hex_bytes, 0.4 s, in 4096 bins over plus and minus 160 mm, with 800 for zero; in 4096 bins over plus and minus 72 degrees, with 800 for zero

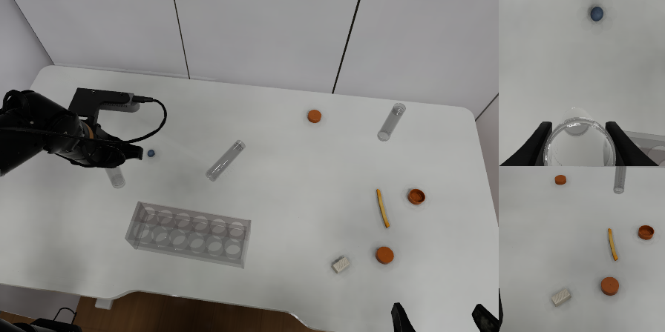R 242 487 59, -1 50 87, 100 4 -1, 100. L -263 565 342, -3 94 33, 100 6 -8, 29. Camera 749, 0 87 50, 100 0 0

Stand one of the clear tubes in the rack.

800800800800800800000531AA37FC74C68BA3BD0A
